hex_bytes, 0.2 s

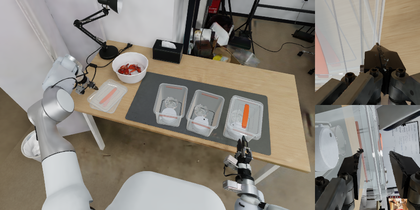R 380 786 367, 21 5 98, 17 -99 2, 32. L -380 884 756, 22 92 33, -83 0 56, 2. Camera 924, 0 81 58, 100 1 0

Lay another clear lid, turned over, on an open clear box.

7EA7D97C58D766AB1DB097E48017B78027FD7FFFFF
